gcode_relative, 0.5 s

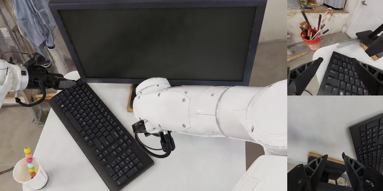R 469 -98 79, 32 10 -94, -35 94 -2, 40. L 647 247 68, 50 -51 -70, -49 -83 26, 84. Camera 20 -226 869, 57 20 -80, 14 -98 -15

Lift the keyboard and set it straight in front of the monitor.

T1 G91 G1 X-64.4 Y23.5 Z-13.1 A-2.3 B5.2 C11.3 S15.8
T2 G91 G1 X0.0 Y0.0 Z0.0 A0.0 B0.0 C0.0 S83.9
